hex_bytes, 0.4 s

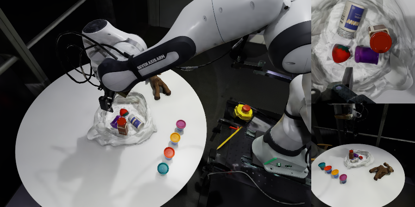R -160 610 458, 1 100 0, -40 0 -92, 88. Camera 860, 0 80 60, 100 0 0

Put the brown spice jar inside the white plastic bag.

done
